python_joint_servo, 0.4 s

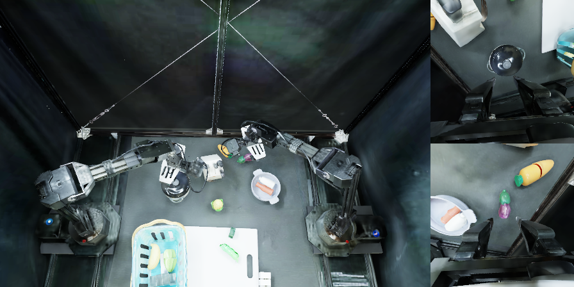R joints -45 22 0 1 68 -64, 312 -158 70, -1 -1 -100, 94 34 -2, 54. L joints 30 3 11 0 75 46, 186 161 148, 0 0 -100, -96 30 0, 40. Camera -217 43 1210, 45 -4 -89, 0 -100 4
right.servo_j([-0.791, 0.384, 0.008, 0.010, 1.186, -1.125])
right.gripper.move(0.054)
left.servo_j([0.518, 0.047, 0.192, 0.003, 1.310, 0.804])
left.gripper.move(0.040)

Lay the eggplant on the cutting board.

right.servo_j([-0.795, 0.399, 0.027, 0.011, 1.148, -1.018])
left.gripper.move(0.041)
